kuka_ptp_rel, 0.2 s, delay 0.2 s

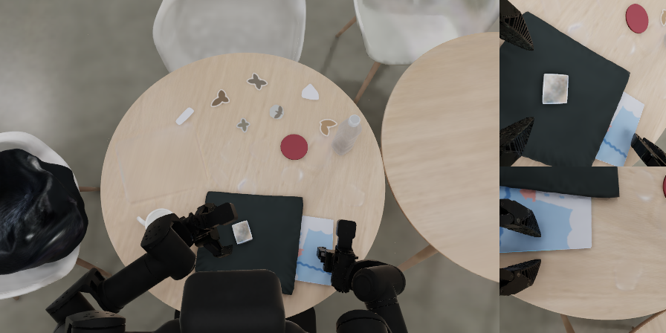R joints 25 -27 -1 -121 -67 60 -46, 268 -278 34, 34 -5 -94, -14 -99 0, 37. L joints -12 32 -48 -127 -13 74 -44, 321 41 99, 17 -42 -89, -94 -35 -1, 95. Camera 75 -38 1427, 32 1 -95, 1 -100 -1

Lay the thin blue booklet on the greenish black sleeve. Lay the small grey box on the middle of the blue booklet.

R: GRIP(36.5)
L: PTP_REL {A1 0.23, A2 -1.80, A3 -0.31, A4 2.80, A5 -3.49, A6 -1.88, A7 -2.92}
